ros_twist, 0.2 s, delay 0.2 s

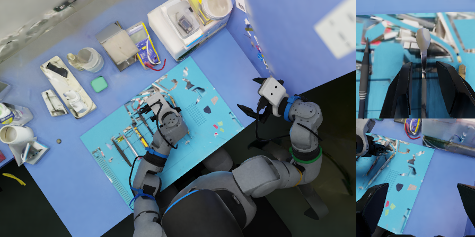R 158 -278 192, 73 32 -60, 36 -93 -5, 82. L 299 -62 26, 61 -1 -79, 0 -100 2, 27. Camera 168 -44 984, 6 -4 -100, -59 -81 0

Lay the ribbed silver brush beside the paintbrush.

right_twist: {linear: {x: 0.000, y: 0.000, z: 0.000}, angular: {x: 0.00, y: 0.00, z: 0.00}}
right_gripper: {position: 0.082}
left_twist: {linear: {x: -0.011, y: -0.062, z: 0.007}, angular: {x: 0.13, y: 0.61, z: -0.22}}
left_gripper: {position: 0.028}
